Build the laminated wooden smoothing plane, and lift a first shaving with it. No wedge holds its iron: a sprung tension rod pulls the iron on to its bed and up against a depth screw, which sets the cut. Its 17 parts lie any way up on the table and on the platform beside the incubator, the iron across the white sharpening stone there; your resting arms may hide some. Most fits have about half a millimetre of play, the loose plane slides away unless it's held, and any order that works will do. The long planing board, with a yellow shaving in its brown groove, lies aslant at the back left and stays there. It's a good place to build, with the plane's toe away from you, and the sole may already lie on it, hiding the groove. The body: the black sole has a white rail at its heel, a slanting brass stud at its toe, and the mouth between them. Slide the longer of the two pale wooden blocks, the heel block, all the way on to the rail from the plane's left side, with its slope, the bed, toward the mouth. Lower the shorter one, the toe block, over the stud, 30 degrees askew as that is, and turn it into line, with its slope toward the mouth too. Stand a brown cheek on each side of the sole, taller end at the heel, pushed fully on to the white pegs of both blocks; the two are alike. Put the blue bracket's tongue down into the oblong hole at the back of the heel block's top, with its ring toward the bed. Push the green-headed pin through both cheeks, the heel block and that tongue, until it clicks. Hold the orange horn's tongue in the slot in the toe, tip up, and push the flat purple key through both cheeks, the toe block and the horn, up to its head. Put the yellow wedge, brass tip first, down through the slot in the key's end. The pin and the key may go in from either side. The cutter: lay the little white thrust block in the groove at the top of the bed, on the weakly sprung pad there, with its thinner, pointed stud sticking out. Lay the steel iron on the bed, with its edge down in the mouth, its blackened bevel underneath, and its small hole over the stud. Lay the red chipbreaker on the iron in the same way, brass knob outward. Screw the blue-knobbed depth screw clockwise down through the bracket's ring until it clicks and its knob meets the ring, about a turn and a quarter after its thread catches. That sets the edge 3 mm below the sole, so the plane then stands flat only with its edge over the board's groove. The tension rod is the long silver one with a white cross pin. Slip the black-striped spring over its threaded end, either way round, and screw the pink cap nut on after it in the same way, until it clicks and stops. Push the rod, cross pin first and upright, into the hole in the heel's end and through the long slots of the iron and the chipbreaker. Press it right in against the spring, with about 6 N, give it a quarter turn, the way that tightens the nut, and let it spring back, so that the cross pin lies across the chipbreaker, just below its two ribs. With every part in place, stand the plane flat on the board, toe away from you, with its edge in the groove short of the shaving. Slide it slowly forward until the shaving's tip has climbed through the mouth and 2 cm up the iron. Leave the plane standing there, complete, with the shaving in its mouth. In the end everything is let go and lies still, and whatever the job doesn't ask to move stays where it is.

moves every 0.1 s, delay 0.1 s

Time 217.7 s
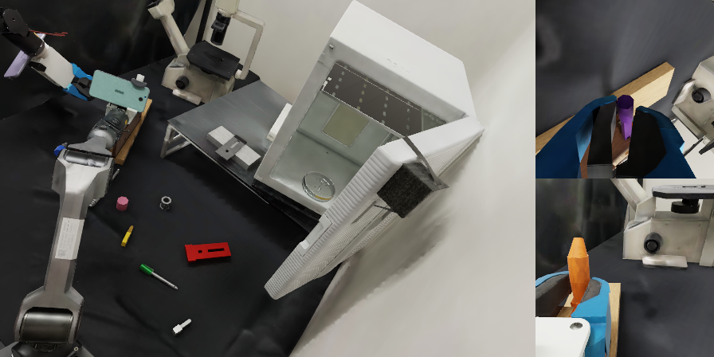C541 R457690509508517598600500492021 L427698502553573543510445583015

R498500500 L513500499
R498500500 L512501499
R497500500 L513501499
R497500500 L513501499
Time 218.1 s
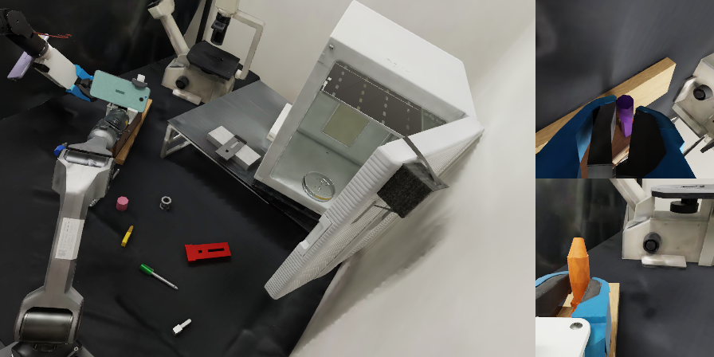C541 R457690509508517598600500492021 L429698502553573543510445583015

R497500500 L515501499
R497500500 L515501499
R497501499 L513500499
R497501499 L509501500
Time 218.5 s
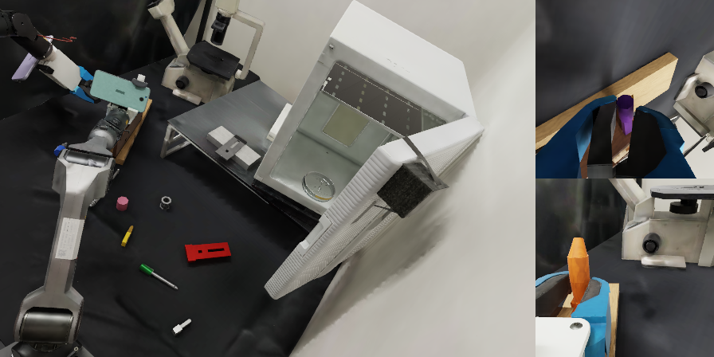C541 R457690509508517598600500492021 L432698502553573543511445583015

R497501499 L507501500
R497501500 L506501500
R497501500 L506501500
R497501499 L505501500
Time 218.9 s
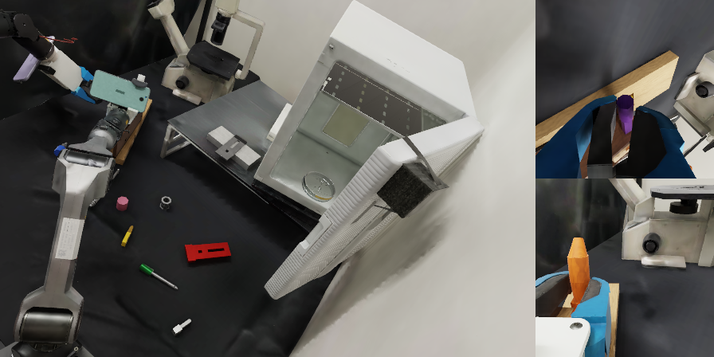C541 R457690509508517598600500492021 L433698501553573543510445583015

R497501499 L505501500
R498501500 L505501500
R498501500 L504501500
R498501500 L504501500
R498500500 L504500500
R498500500 L503501501
R498501500 L503501500
R498501500 L502501500
R498500500 L502501501
R498500500
R498501500
R498501500
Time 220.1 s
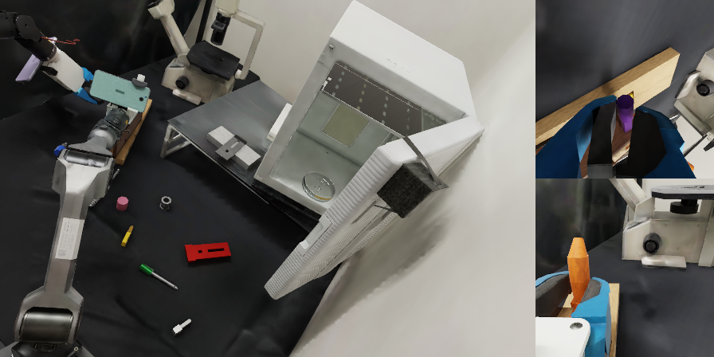C541 R457690509508517598600500492021 L435698501553573542511445583015

hold
hold
L498500501
L497500501
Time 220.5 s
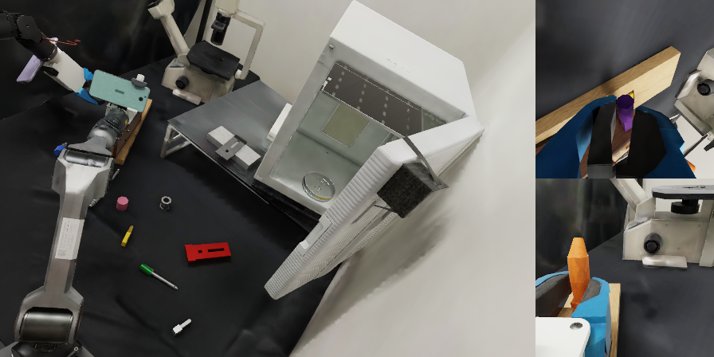C541 R457690509508517598600500492021 L435699501553573542510445583015

L497500501
R500501500 L496500501
R499500500 L495500501
L494500501
R498501500 L492500501
R498500500 L491500501
R498500500 L491500501
R498500500 L492500501500500500520
L492500501500499500520
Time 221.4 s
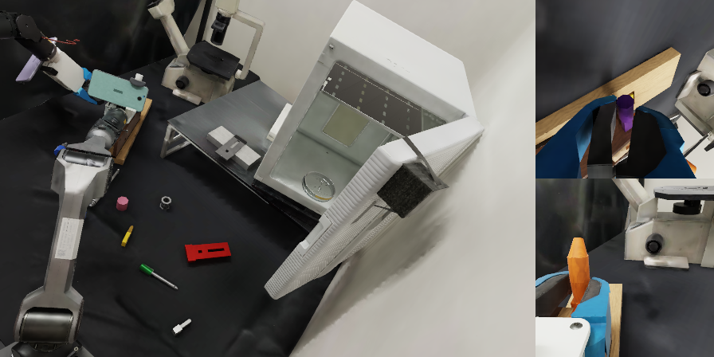C541 R455690509507517598600499493021 L435698501554573542511445583022

R503500501 L486500500500499500512
R514500501 L478501500
R522500502501504501524 L470500499500498501495
R523500502501504501524 L464498499500498501495
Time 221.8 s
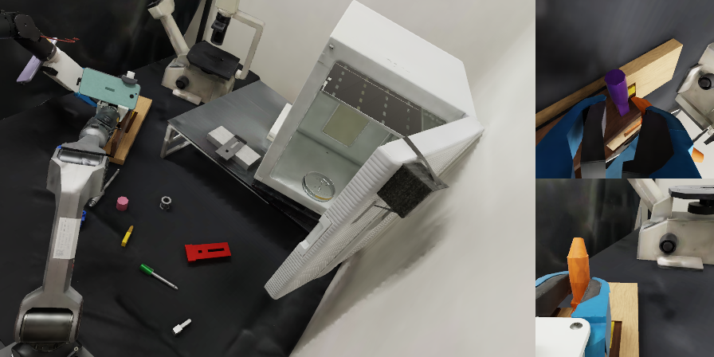C541 R449690508504517598600500496027 L435697499556572541511445583032

R521498498501504500516 L464498502499496500495
R518493493501503499500 L468498504499494500495
R515485483501502499500 L471507508499490501495
R511479475502502499500 L473516509499487502495
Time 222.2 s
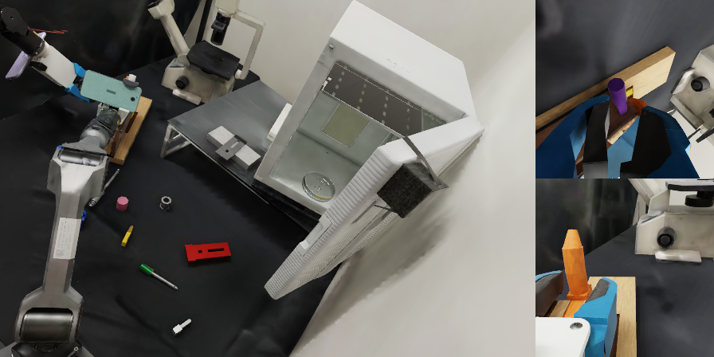C541 R451691506505520598600501495043 L429694498556572542507445584025

R510473469502501495495 L474521512500487503495
R509468467503500490495 L476521512502490505495
R509463466504499484487 L480514511503494504495
R510459466504498478489 L482507510503496503495
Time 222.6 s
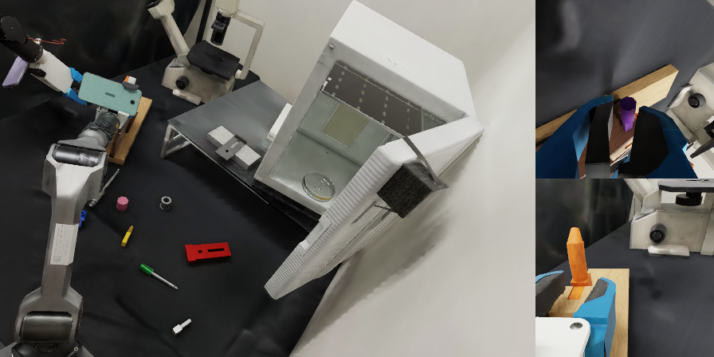C541 R453687494506522597600496495034 L427700499550573547499446584019

R510459465503498475484 L483505508502497503495
R511461464503497474488 L483505507501497503495
R510471475503499482494 L483505506501497503495
R511474475503499482490 L483505506501498503495
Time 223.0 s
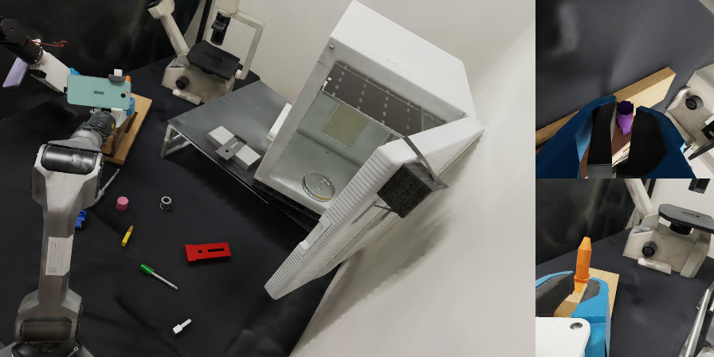C541 R454677483506520598596472500018 L426700499550573548499446584015

R512474470502499480491 L485505506501498503495
R511478476502499483500 L488505505501499502508
R512477477503499482492 L490504505
R513479476503499480492 L491504504
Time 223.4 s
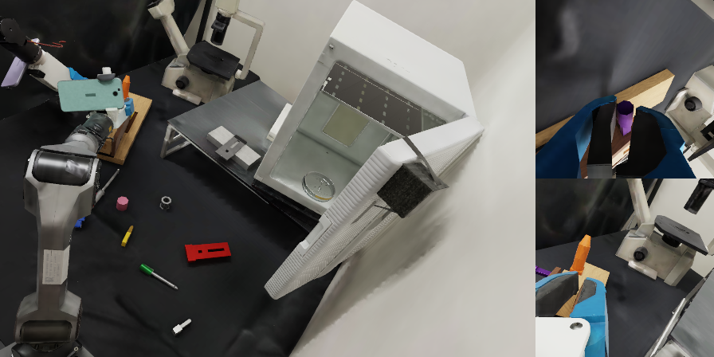C541 R456673475507520598590456503000 L425700500549573548499445584015

R515484479502498475500 L493502504
R516485485502498473500 L496501504
R516487492502498473500 L499500503
R516489496502498472500 L501499502
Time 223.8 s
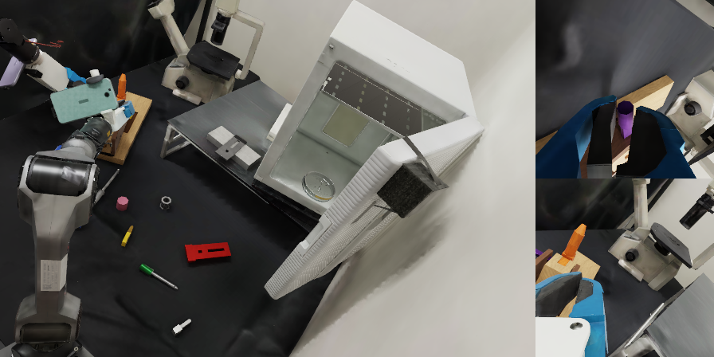C541 R459672469507519598576435507000 L423701500548573549499445584015

R516489498502497472500 L501499501
R517489498502497472500
R518489498502497472500
R519488498502498472500
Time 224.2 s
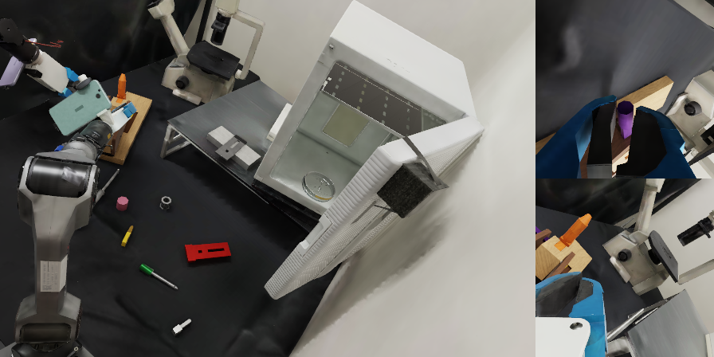C541 R461673468507519598556418513000 L423701500548573549499445584015

R519487499502498471500
R519486499502498471500
R518486499502498471500
R518486498502497471500
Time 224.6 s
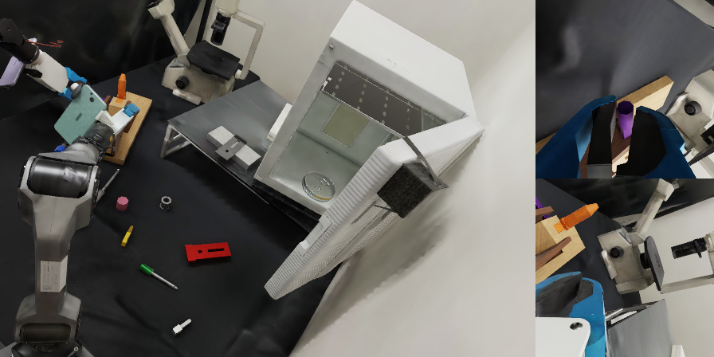C541 R464673468507519598531406516000 L423701500548573549499445583015

R517486498502497471500
R516486498502497471500
R515486498502497471500
R515485499502497471500
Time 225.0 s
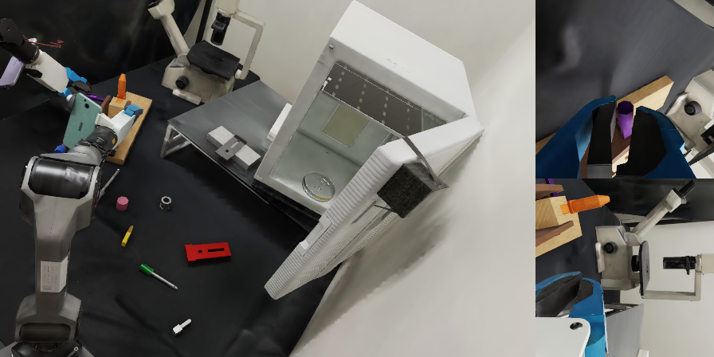C541 R467673467507519598503402519000 L423701500548573549499445583015

R515485499502497471500
R515485498502497472500
R514485498502497471500
R513486498502497471500
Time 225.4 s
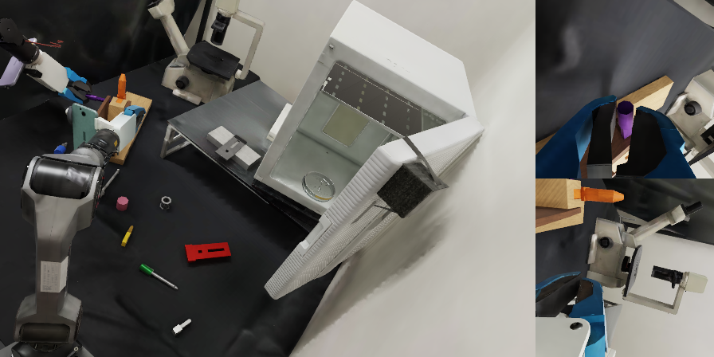C541 R469672467507519598476405520000 L423701500548573549499445583015

R512485498502497471500
R512485498502497471500
R512485498501497471500
R511486498501497471500
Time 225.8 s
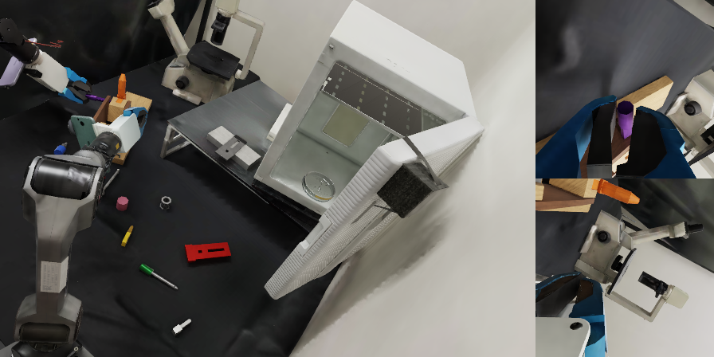C541 R471672466507519598450416520000 L423701500548573549499445583015

R510486498501496472500
R510486498502496472500
R509486498502496472500
R509486498502496471500
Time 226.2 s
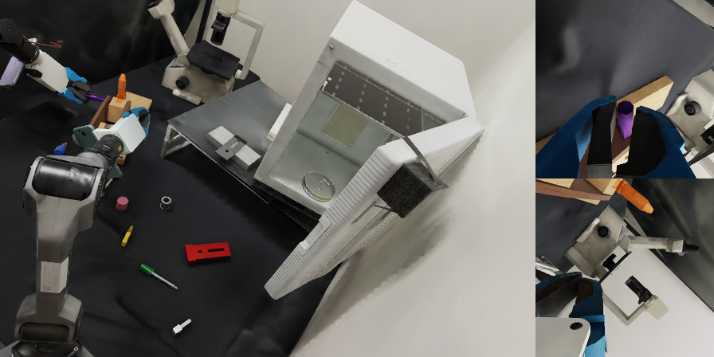C541 R472672466506519598428433518000 L423701500548573549499445583015

R508487498501496471500
R508487498501496471500
R507488497501496471500
R507488497502496472500
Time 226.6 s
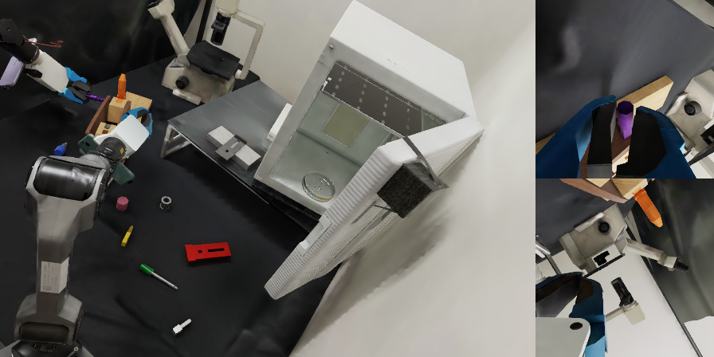C541 R473672466505520598412456514000 L423701500548573549499445583015

R506488497502496472500
R506487497502496472500
R505488497501496472500
R505489497501496472500
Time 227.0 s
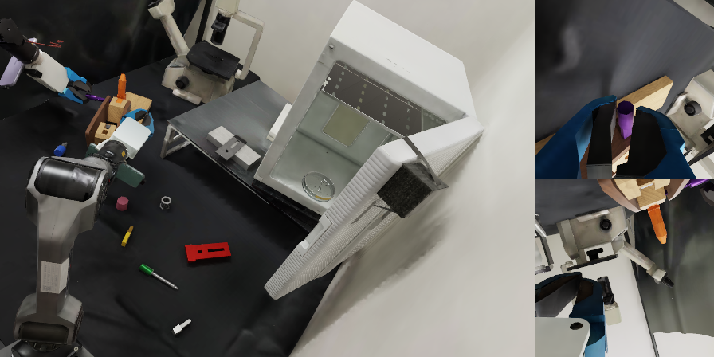C541 R473672465505521598402481509000 L423701500548573549499445583015

R505489497501496472500
R505489497502496472500
R505490497502495472500
R504490497502495472500
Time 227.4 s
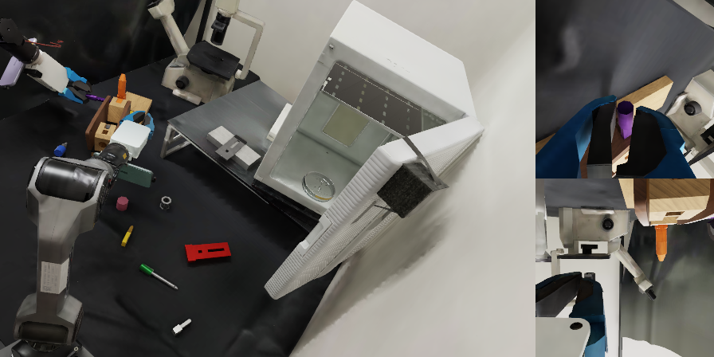C541 R473672464505522597400508503000 L423701500548573549499445583015

R504491497501495472500
R503492497501495472500
R503492496501495472500
R503492496502495473500
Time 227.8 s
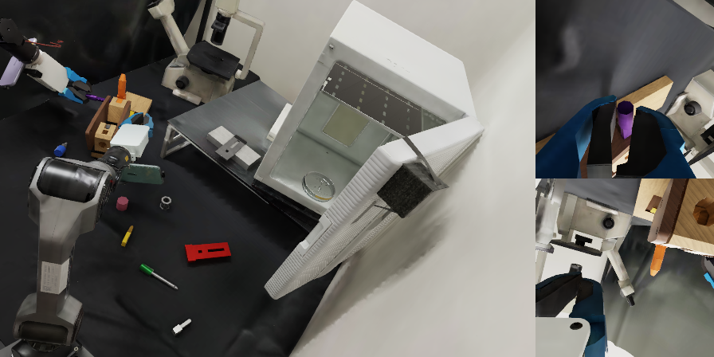C541 R472674463504524597407535495000 L423701500548573549499445583015

R503492496502495473500
R503492496502495473500
R503493496502495473500
R503494496502495473500
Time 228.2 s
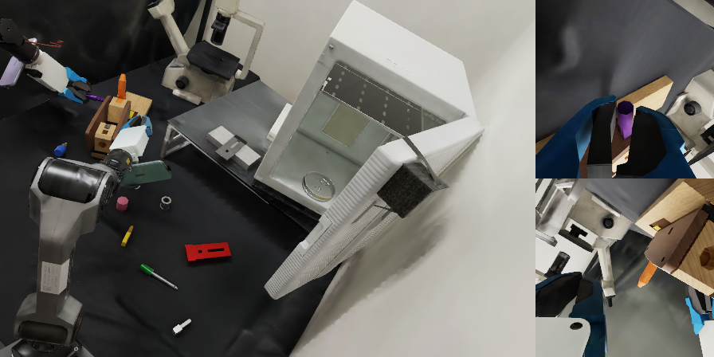C541 R472675462503525597420559488000 L423701500548573549499445583015

R504494496502495473500
R504494496501495473500
R503495496501495473500
R503496496501495473500
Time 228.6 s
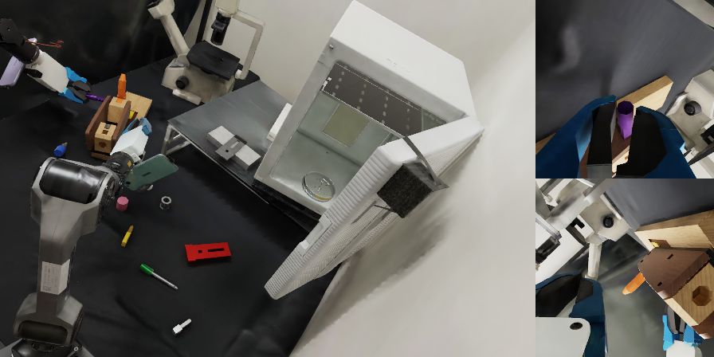C541 R471677461503526597440578481000 L423701500548573549499445583015

R503498495501495473500
R504498495501495473500
R504494497502496481500
R505491498503498489500
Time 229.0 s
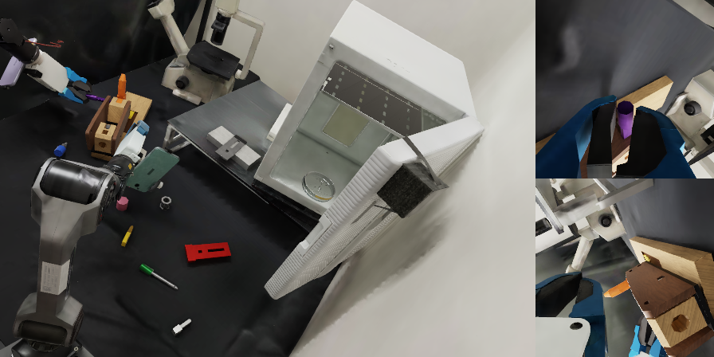C541 R471680460504528596463590476000 L423701500548573549499445583015

R505489499504499496500
R505488499504500498500
R505488499504500498500
R505489499504501498500
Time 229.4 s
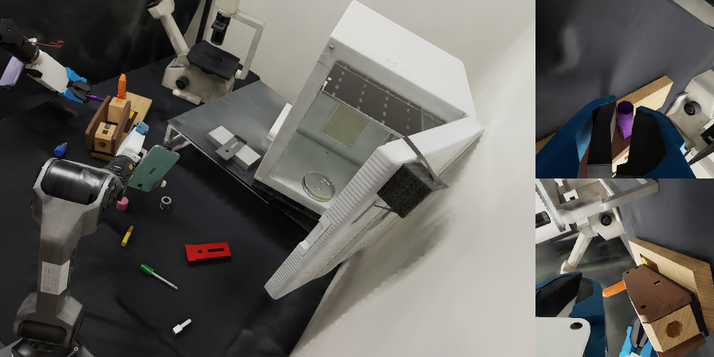C541 R471679460503527596466591476000 L423701500548573549499445583015

R504490500503501499500
R502493500
R502497500
R502499500
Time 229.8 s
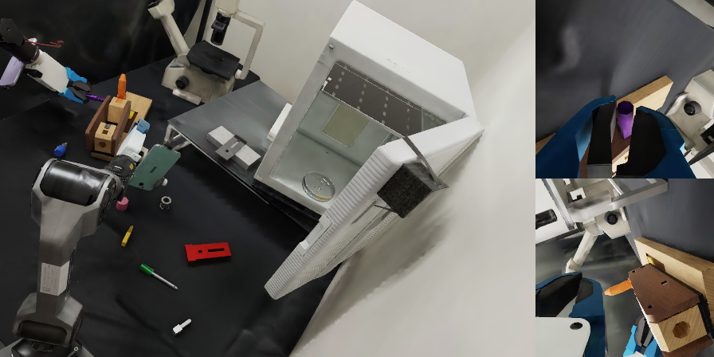C541 R471677460503524597467592478000 L423701500548573549499445583015

hold
hold
hold
R500503499499498492500
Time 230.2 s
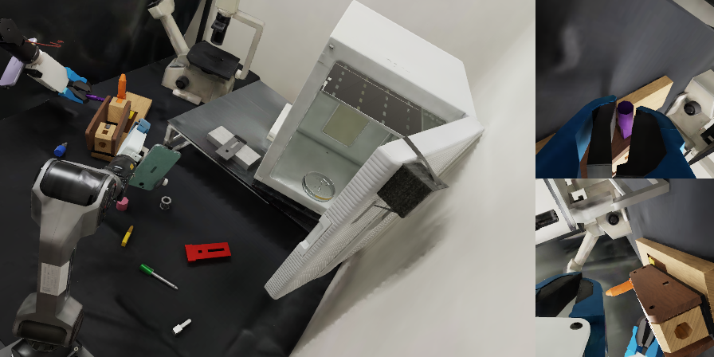C541 R472677460504524597467592478000 L423701500548573549499445583015

R500506497499496484500
R500508502498495480500
R498509507498495479500
R496511523498496484500
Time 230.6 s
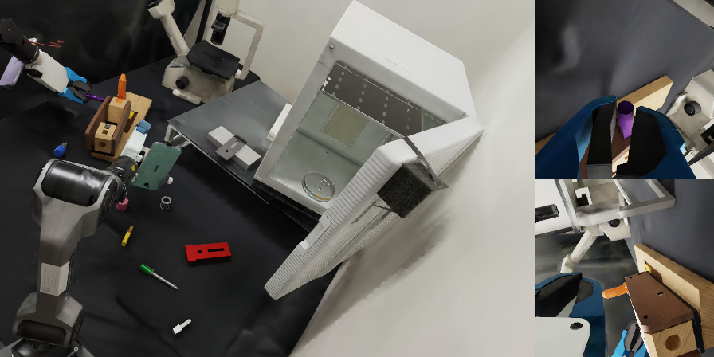C541 R473678460505524597484596477000 L423701500548573549499445583015

R497512536499497489500
R497511533499498494500
R495514534498498497500
R495517537498498498500
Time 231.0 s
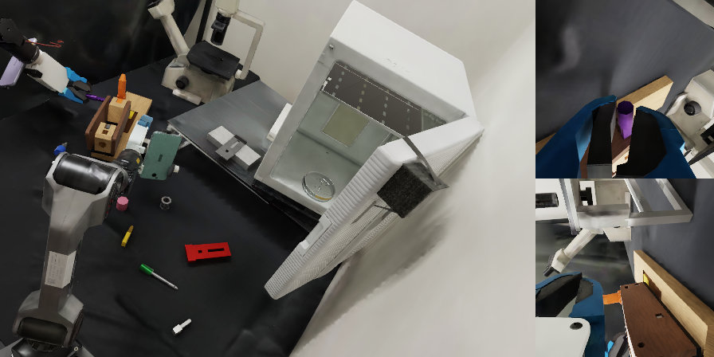C541 R473680470505523597495597477000 L423701500548573549499445583015

R495517540498499498500
R493518536498499498500
R492518530
R492516525
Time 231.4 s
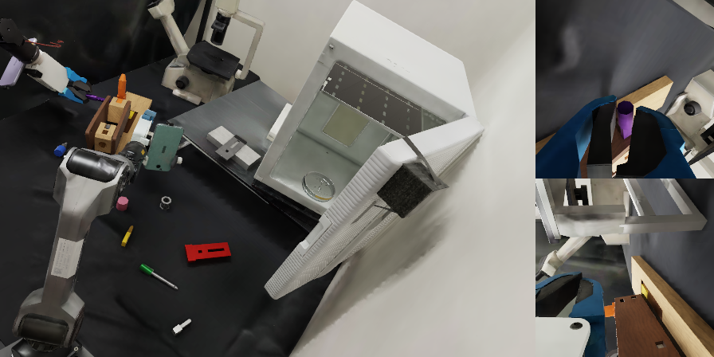C541 R473684482506523597497597477000 L423701500548573549499445583015

R493515520
R493513517
R493511513
R492509511
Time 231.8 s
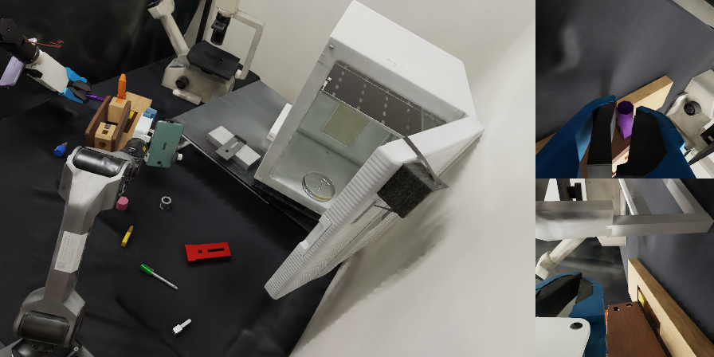C541 R473687488506524597497597476000 L423701500548573549499445583015

R492509509
R492509509498498499500
R493510510
R493510510
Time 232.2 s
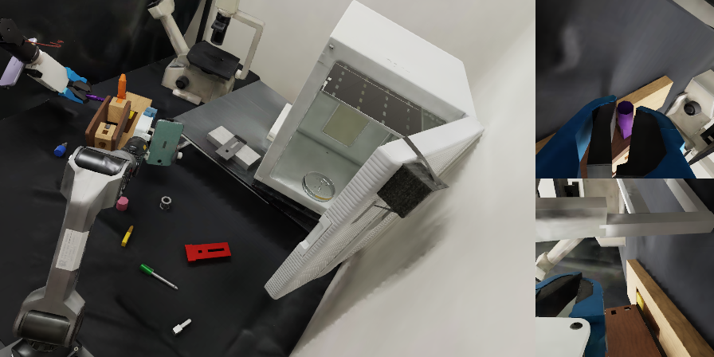C541 R473688490506524597497597476000 L423701500548573549499445583015

R493509507
R492507504
R493506502
R493505502
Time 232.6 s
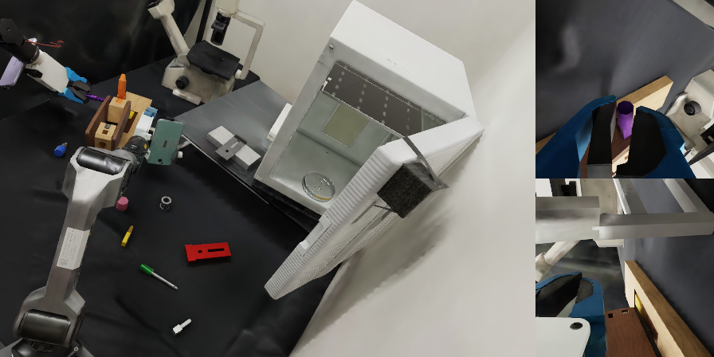C541 R473689491506524597497597476000 L423701500548573549499445583015

R493505502
R493505502
R493505501
R494503500
R496502500
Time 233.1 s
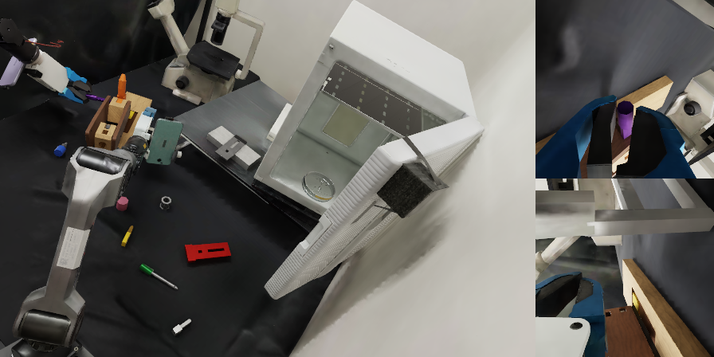C541 R472690492505525597498597475000 L423701500548573549499445583015

hold
hold
hold
hold
L500500500500500500522
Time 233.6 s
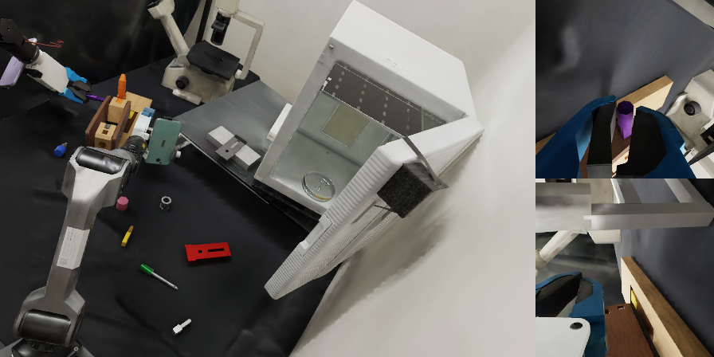C541 R471690492504526597498597475000 L423701500548573549499445583015

L500500500500500500522
L500501499499500500512
L501502496
L502502495
